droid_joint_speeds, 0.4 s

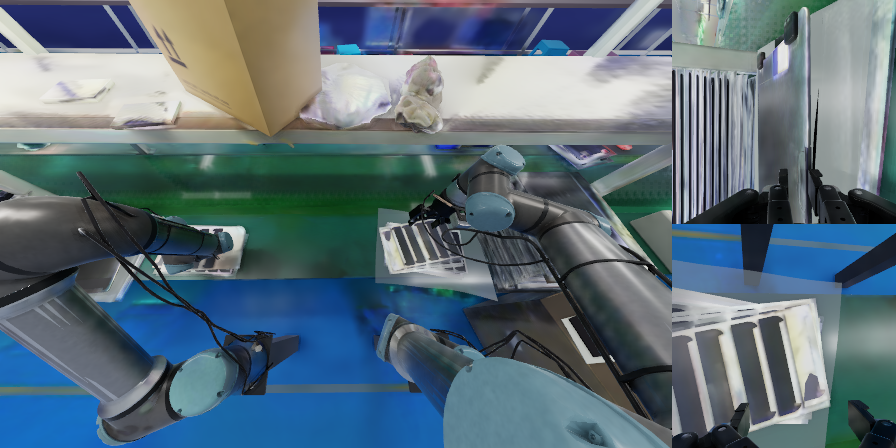R joints 65 -98 121 -107 -79 -26, 419 -303 172, 0 21 -98, 0 98 21, 87. L joints 110 -51 123 -191 -29 -147, 390 830 66, -6 90 -43, 4 -42 -91, 22. Camera 107 7 767, 47 -1 -88, -1 -100 1

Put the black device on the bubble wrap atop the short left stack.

[0.00, 0.00, 0.00, 0.00, 0.00, 0.00, 0.00, 0.11, -0.83, 0.19, 0.92, -0.49, -0.18, 0.34]
